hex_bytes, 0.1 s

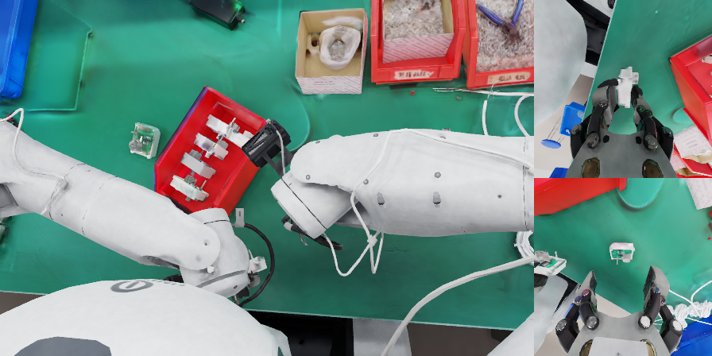R -83 711 145, -16 97 20, 76 -1 66, 88. L -227 750 9, -15 99 -7, -38 1 93, 21. Camera 850, -22 95 22, 97 23 0

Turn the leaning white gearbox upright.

80080782280684F7FF45282A83D78B7F984E8ACFFF
